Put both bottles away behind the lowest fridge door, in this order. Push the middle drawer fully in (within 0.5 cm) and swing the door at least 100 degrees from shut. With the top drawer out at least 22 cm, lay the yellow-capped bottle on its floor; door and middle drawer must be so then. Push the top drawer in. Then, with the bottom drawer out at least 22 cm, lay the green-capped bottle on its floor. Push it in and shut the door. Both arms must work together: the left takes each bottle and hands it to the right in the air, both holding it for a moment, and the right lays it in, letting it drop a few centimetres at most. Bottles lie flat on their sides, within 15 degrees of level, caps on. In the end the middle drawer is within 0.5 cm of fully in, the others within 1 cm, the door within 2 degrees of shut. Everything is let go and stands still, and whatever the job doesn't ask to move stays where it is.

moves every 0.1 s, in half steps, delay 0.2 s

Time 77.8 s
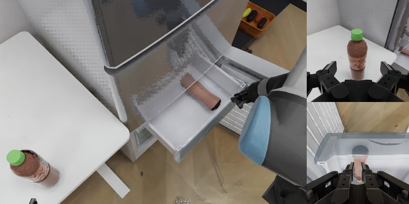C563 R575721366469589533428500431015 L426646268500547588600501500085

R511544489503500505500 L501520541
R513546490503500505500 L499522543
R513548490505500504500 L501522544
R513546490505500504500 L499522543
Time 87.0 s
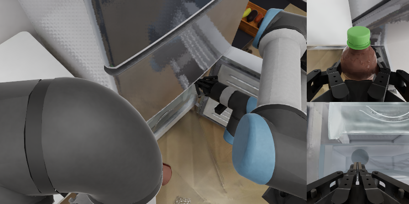C563 R541743400435537566428500430001 L480675296532559574557425534060

R505500497
R505500497
R504500498
R502500497
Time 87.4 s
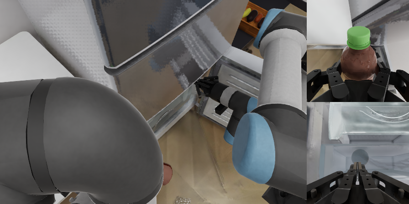C563 R542743400435537566428500430001 L480675296533558574557425534060

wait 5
R499506502
R496526505
R491554508503500500499
R484588513
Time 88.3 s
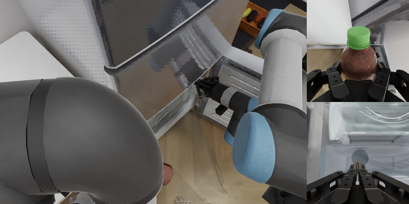C563 R542743400435537566428500430001 L480675296533558574557425534060

R476620514504500501499
R469648511505500504499
R459666506506500505499
R451676497506500505499
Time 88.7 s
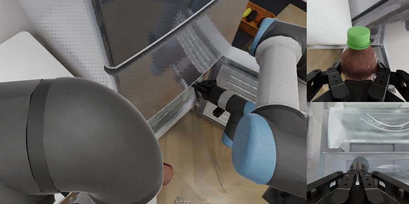C563 R541752401435537567428500431001 L480675296533558574557425534060

R444678487505500507499
R440672476507500508499
R439658465507500508499
R439642457507500508499
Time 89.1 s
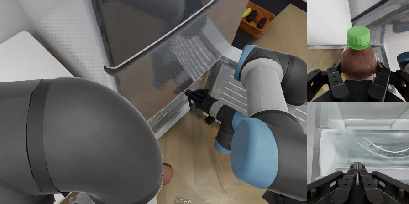C563 R536773401435534568428501431001 L480675296533558574557425534060

R443620453507500508499
R450598453505500507499
R458576457505500507499
R468552467
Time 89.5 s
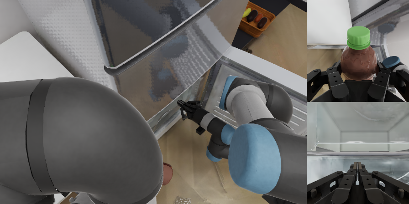C563 R529790396434529569428500431001 L480675296533558574557425534060

R479532478
R486518489
R491508495
R496504499
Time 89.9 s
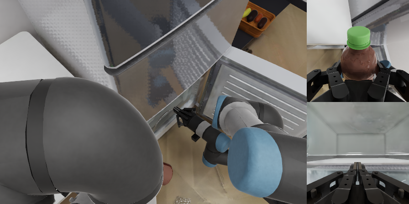C563 R525798391433527570428500431001 L480675296533558574557425534060

R497502500
hold
hold
hold
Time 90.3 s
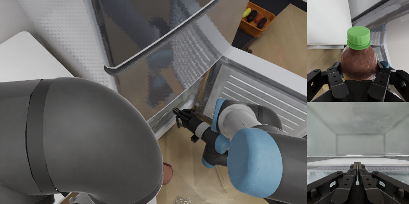C563 R525798391433527570428500431001 L480675296533558574557425534060

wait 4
R493500509 L510508503498498493490
R485502516 L519516505497496488490
R479504524 L528524507494496482490
R473504527 L534530509493494479490
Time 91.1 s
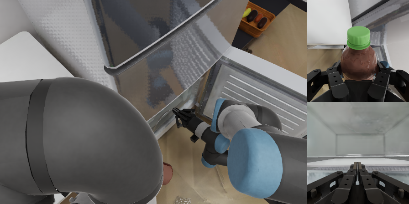C563 R524799391433527570428500431001 L480675296533558574556425534060

R471506531 L537532508492494478490
R469504529 L539534508493494477490
R477504523 L531526506494496482490
R478504521 L533528506494496482490
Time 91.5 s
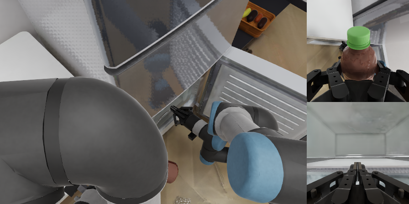C563 R521799395433527570428500431001 L484678297536557574548421538060

R480504520 L533528506492496481490
R480502520 L536530506493496479490
R481502518 L539534508492496478490
R484502518 L541534507493496477490
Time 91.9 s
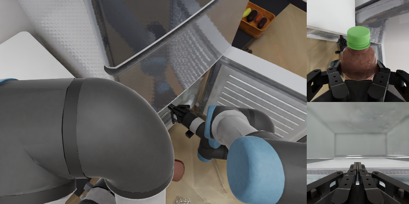C563 R518800398433527570428500431001 L488681298539556573541419541060

R486502514 L542536508491494475490
R490504510 L542536508491494475490
R492506507 L541534507491494475490
R495504503 L532528505494496482490
